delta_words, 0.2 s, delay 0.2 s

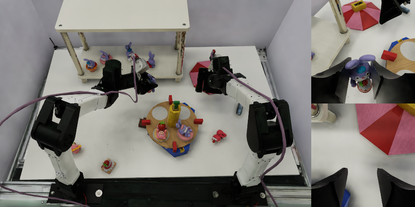R 206 857 609, -19 77 61, 98 21 4, 52. L -16 783 595, 90 18 39, 39 2 -92, 35. Camera 942, -1 85 53, 100 1 0

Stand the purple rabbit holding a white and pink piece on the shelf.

R right 125 down 2 near 28 tipnear 17 cw 17 tipright 6 close 1 L left 65 down 13 away 110 tipaway 1 ccw 19 tipright 3 close 23
